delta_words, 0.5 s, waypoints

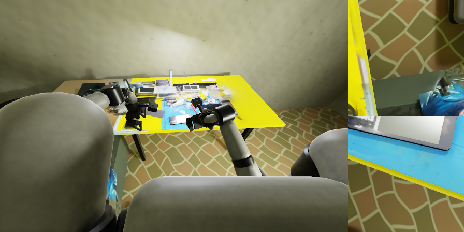R 117 494 442, -24 79 56, 91 -1 40, 89. L -162 469 417, 18 98 -1, -4 -1 -100, 89. Base. Camera 626, 0 71 70, 100 -1 0

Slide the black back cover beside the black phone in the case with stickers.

R right 0 tipaway 0 L right 0 tipright 1 B525502492
